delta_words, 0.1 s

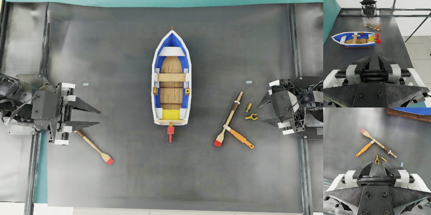R 284 753 117, -50 86 -9, -20 -1 98, 37. L -196 639 90, 85 53 -4, -5 0 -100, 22. Camera 816, -3 98 18, 100 3 0

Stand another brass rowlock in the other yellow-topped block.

R right 6 down 9 tipright 3 open 1 L right 0 tipaway 0 open 1
